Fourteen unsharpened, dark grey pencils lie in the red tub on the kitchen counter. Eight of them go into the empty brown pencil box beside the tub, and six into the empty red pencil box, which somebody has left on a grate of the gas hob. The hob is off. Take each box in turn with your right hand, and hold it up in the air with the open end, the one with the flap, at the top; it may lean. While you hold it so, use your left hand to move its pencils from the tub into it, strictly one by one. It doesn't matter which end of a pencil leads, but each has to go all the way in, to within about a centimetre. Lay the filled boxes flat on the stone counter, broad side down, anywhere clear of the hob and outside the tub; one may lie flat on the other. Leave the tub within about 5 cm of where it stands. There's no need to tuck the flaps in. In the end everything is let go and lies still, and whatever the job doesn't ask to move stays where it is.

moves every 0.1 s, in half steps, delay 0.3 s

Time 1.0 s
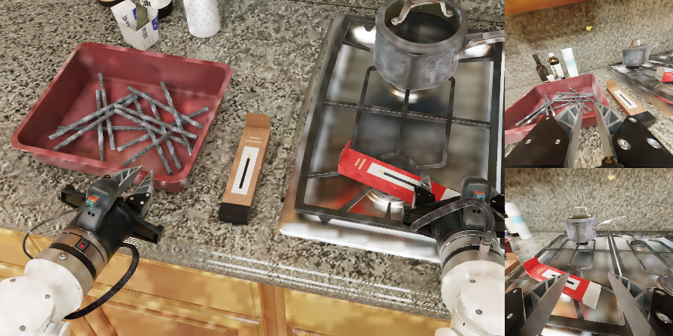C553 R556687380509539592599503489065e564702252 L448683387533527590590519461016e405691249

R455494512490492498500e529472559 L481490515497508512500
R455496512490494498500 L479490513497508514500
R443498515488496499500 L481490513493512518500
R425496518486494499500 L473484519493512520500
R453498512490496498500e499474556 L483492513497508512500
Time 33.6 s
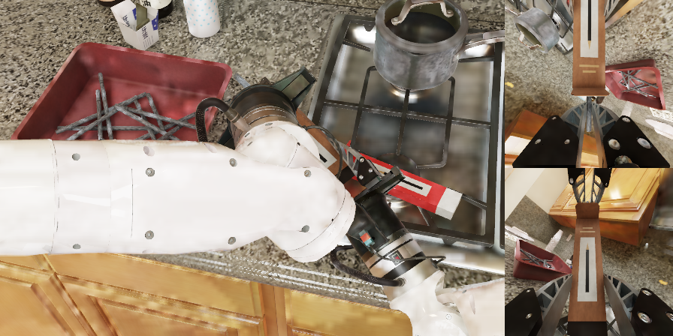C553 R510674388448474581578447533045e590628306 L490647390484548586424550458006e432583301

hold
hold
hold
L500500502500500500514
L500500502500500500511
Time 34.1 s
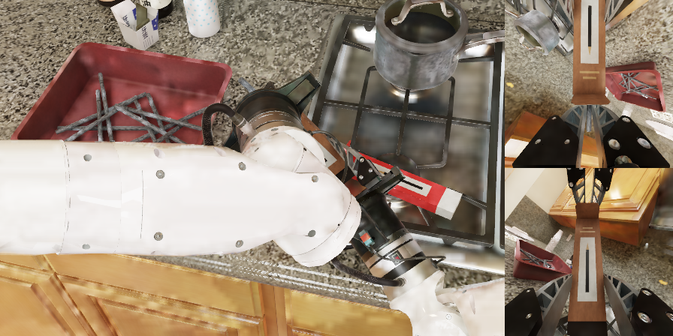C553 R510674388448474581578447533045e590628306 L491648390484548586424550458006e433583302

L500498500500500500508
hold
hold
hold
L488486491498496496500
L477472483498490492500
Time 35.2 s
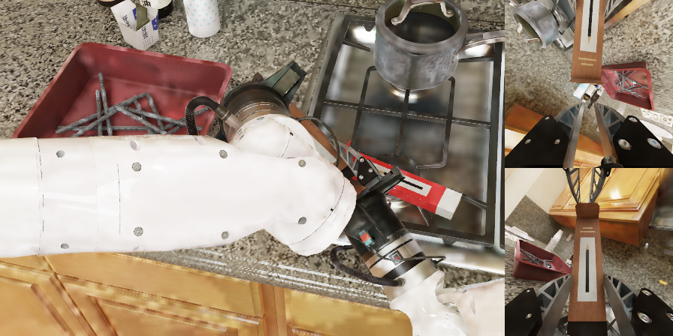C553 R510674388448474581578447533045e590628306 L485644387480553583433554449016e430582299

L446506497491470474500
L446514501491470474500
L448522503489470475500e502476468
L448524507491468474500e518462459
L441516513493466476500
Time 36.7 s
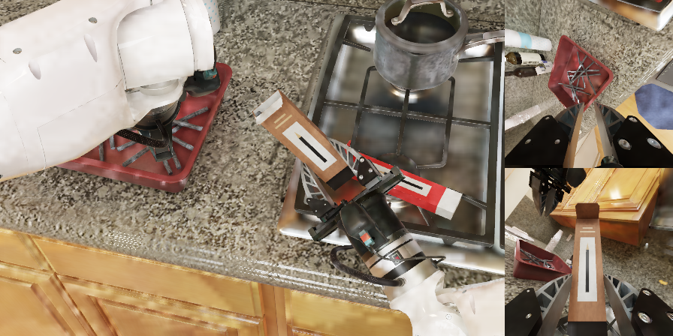C553 R510674388448474581578447533046e590628306 L452659389476588542530548417016e424581294

L465542520489470477500
L467544520491468474500
L469546518491468474500
L469546518489468477500
L471548517489468477500e507528528
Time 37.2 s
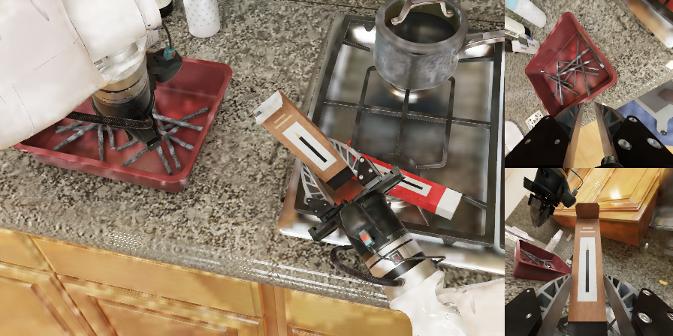C553 R510674388448474581578447533046e590628306 L445668393486594530557533425016e423586300

L475544515491472478500
L483528511495482488500
L488524507496486490500
L492526506496486490500e517508513
L490526504496486490500e521506513
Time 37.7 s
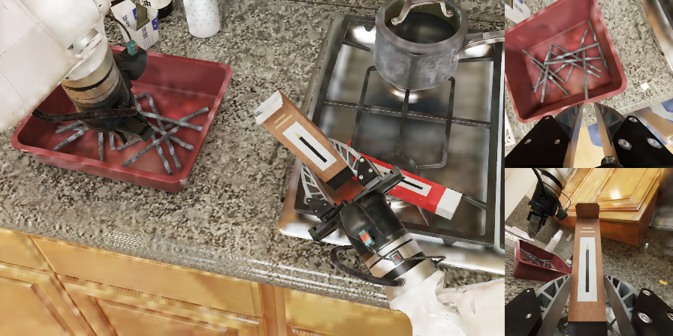C553 R510674388448474581578447533046e590628306 L439680397501598520581511442016e423593307

L486520505496490494500
L490516502496494494500
L496516502498496496500
L496514502e522496507
L496516502498496498500e528494507
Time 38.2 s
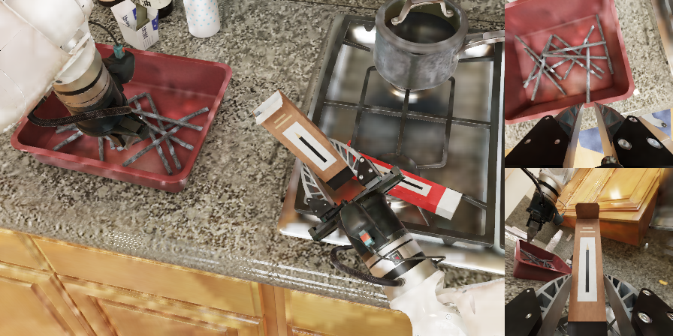C553 R510674388448474581578447533046e590628306 L438684398507598517586503450016e425595309

L490514500
L490510502
L498506500
hold
hold
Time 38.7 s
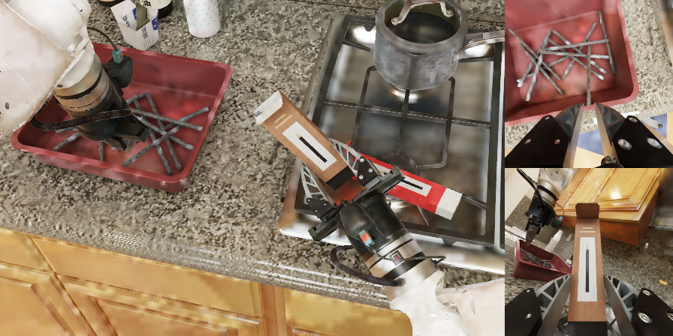C553 R510674388448474581578447533046e590628306 L437688399508598516588500452016e428596311

hold
L500514502498500506500
L502528504495502512500
L504538504495502512500
L498540506496502508500e537516518
L498530502e531508513
L494520502
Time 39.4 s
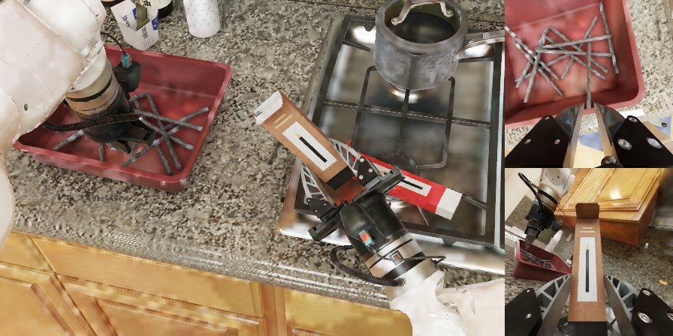C553 R510674388448474581578447533046e590628306 L438692400504599514587504451016e431598313

L492510500
L498506500
L500500500500500500492
L500500500500500500492
L500500500500500500489
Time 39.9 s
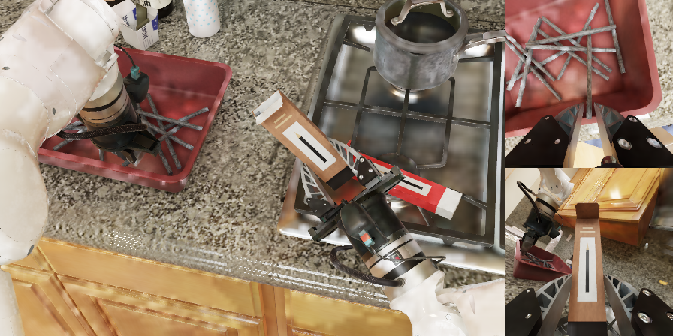C553 R510674388448474581578447533046e590628306 L438697400501599513587505450016e436601316

L500500500500500500492
L500500500500500500493
L500500500500500500495
L500500500500500500495
L500486500
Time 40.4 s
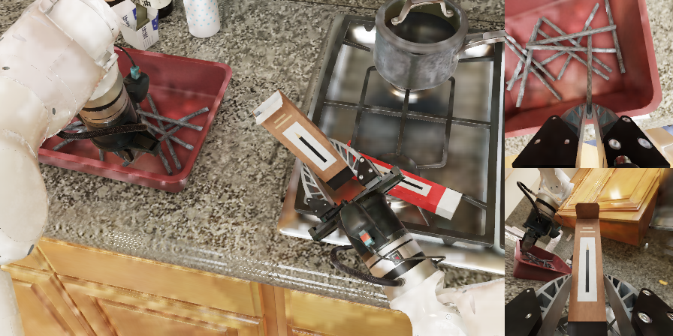C553 R510674388448474581578447533046e590628306 L438697401501599513587505450007e436600316

L502472498
L504450500502504504493e525472487
L508438500502510506493e533464484
L508434498505520512493
L504436498507526516493
L514440493507532516493
L512444493507532518493
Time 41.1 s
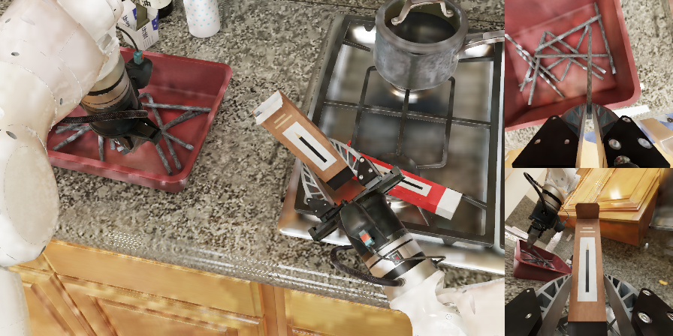C553 R510674388448474581578447533046e590628306 L439688400499599514583508446007e441595313

L514444491507532518493
L516442493507534518493
L516442493507534518493
L516444491507532518493
L518444491507532518493
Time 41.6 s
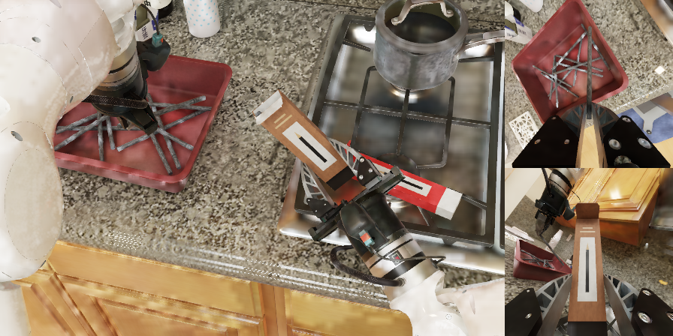C553 R510674388448474581578447533046e590628306 L442672400489597522562525426007e446585306

L520444491507534518493
L522446491507534518493
L522446491507532518493
L522446493507532518493
L522444493507534518493
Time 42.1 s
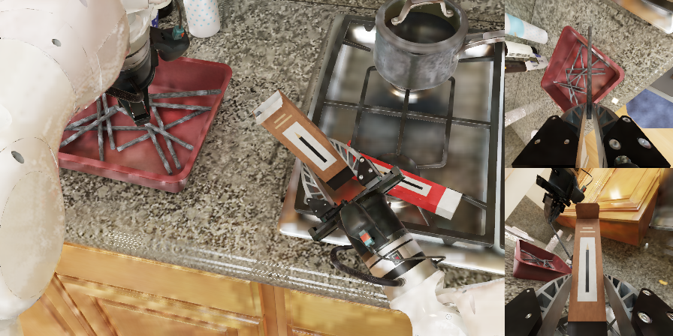C553 R510674388448474581578447533046e590628306 L445659399482593532536537414007e451577297

L522444493507534518493
L524444493507534518493
L526446493507534518493e492482462
L526446493507532518493e488484463
L528446493507532516493
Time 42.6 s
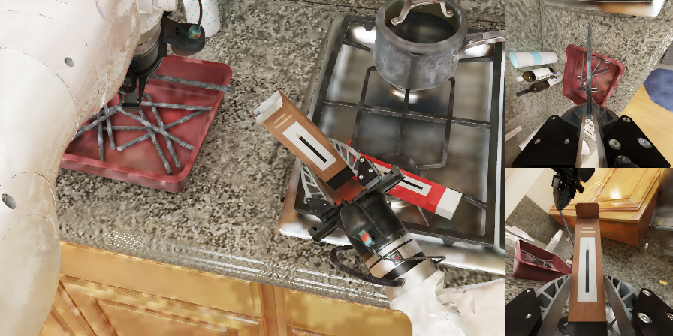C553 R510674388448474581578447533046e590628306 L451644397479587545499546411007e454571286

L528446493507534518493
L530446491509534518493
L532448490509534518493
L534450490507534518493
L536452490507534518493
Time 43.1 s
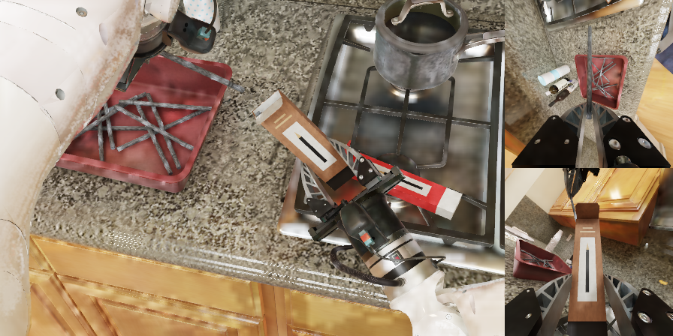C553 R510674388448474581578447533046e590628306 L457630396480580557465549420007e453567277

L534464492507526514493
L528480493504518510493e489496487
L522490495502514508493e490498492
L520492495502510504493
L516492497502508502493
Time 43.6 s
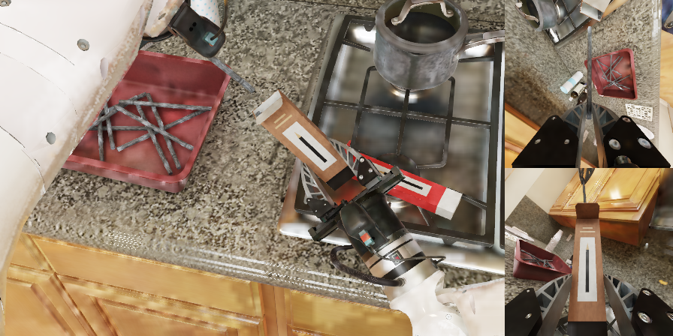C553 R510674388448474581578447533046e590628306 L464619394486574566440547435007e453565269

L514498497500506504493
L516500497500506504493
L518502495502506502493
L512502497
L506502498
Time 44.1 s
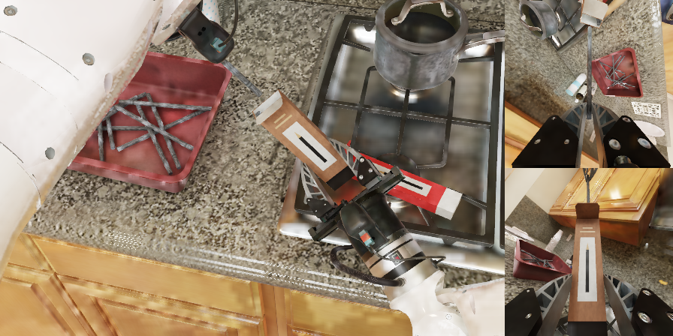C553 R510674388448474581578447533046e590628306 L468617393488572568433545440007e452565267

hold
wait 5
L500506500
L500514498
L508526498
L514530497
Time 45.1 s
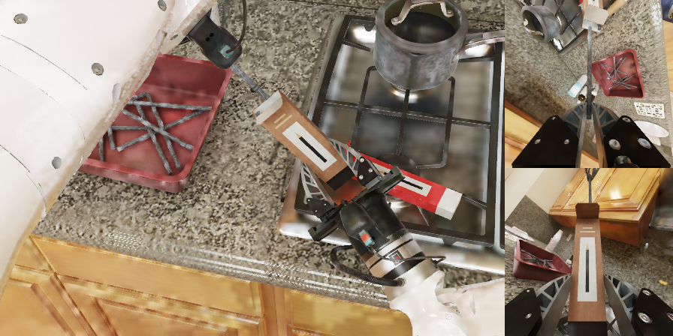C553 R510674388448474581578447533046e590628306 L470618393489572569431545443007e452564267

L530546495
L538560494
L528546495
L526544495
L536550496
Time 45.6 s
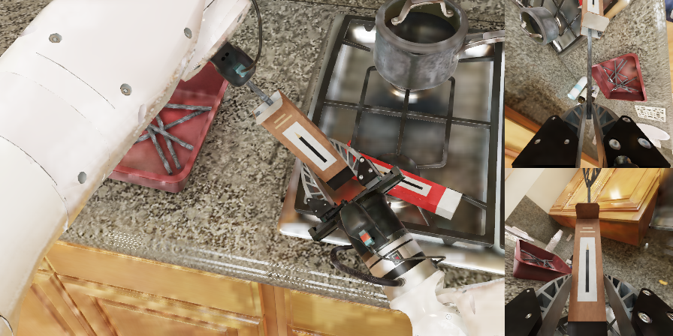C553 R510674388448474581578447533046e590628306 L474625392489571570431545443007e455565267

L540560492
L534556492e505506522
L530548495e501506522
L530544495
L524534495
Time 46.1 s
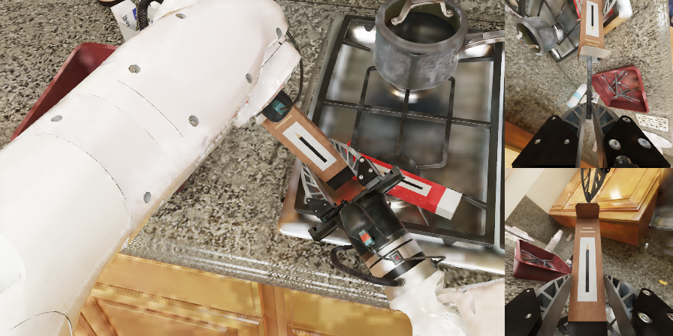C553 R510674388448474581578447533046e590628306 L482636392489571569431545443007e459566269

L516526495
L512522497
L512518499
L512518497e495504514
L510516498e491502514
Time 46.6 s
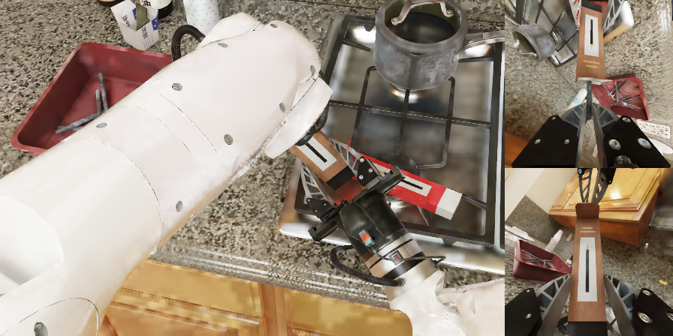C553 R510674388448474581578447533046e590628306 L488645391489571569431545443007e461567273

L508518498
L508516498
L508514498
L506510498
L502506498
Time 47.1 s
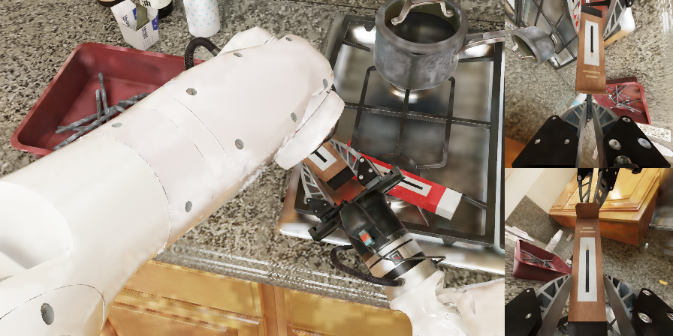C553 R510674388448474581578447533046e590628306 L491648390489571569431545443007e461567275

hold
hold
L500502500500500500514
L500502500500500500511
L500502500500500500508
hold
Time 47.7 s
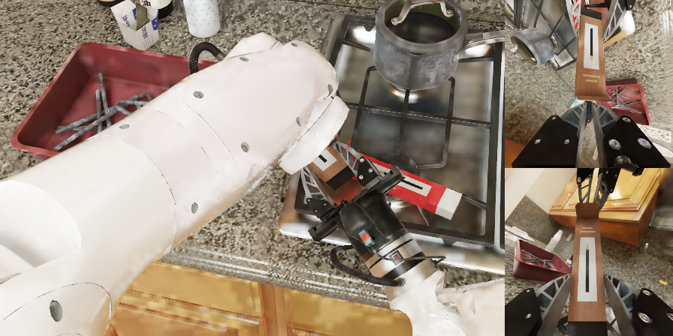C553 R510674388448474581578447533046e590628306 L491650390489571569431545443007e462568275

hold
hold
L490488494498504504500
L480476491498510506500
L468474496499520512500
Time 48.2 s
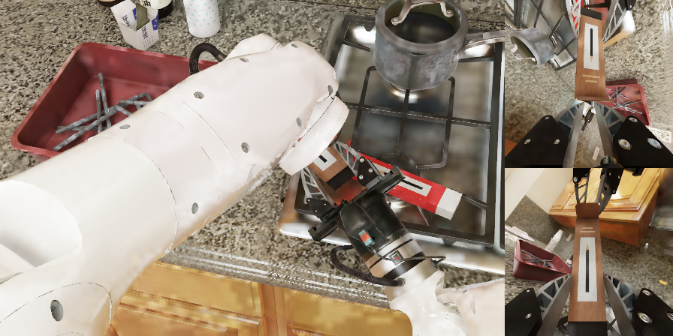C553 R510674388448474581578447533046e590628306 L491650390489571569431545443017e461568275

L464486500497528518500
L464502506493532520500
L466508510493532520500
L471516511495532518500
L473522511495532518500e465504520
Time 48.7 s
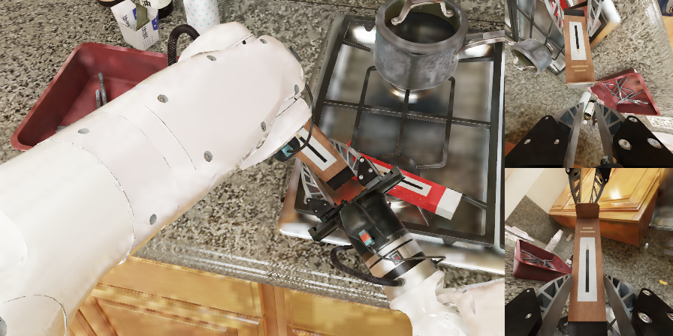C553 R510674388448474581578447533046e590628306 L486646389493572569418535455017e457566272

L473526513493532520500e465506524
L477526513493532520500
L479522515495532520500
L479522517495532518500
L481524517493532518500
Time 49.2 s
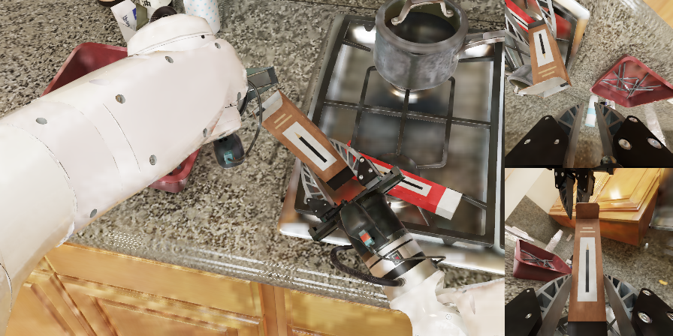C553 R510674388448474581578447533046e590628306 L480651392500575566403516482017e450567276

L479522517493532520500
L481522519495532520500
L481522519495532518500e471516531
L481524517495532518500e470518534
L483524519495532518500
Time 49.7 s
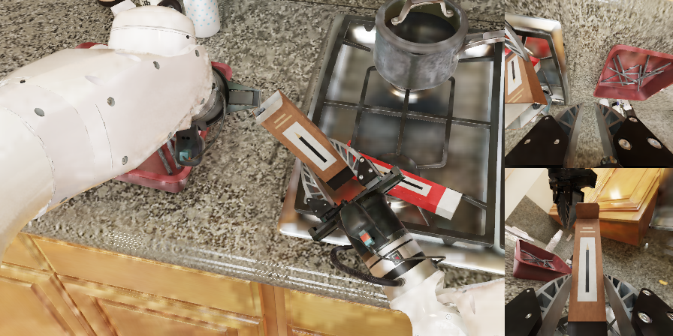C553 R510674388448474581578447533046e590628306 L476658396505579561401497513017e446569282

L487526517495534520500
L485524517495532520500
L483524517495532518500
L481524519495532518500
L479526519495530520500
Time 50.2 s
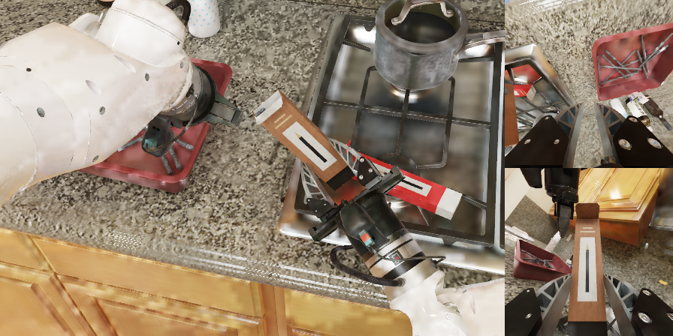C553 R510674388448474581578447533046e590628306 L472664399508583556410481540017e441573290

L481524519495530520500
L483524521495532520500
L483524521495532520500
L483526519495532520500
L483524519495532520500e507526530
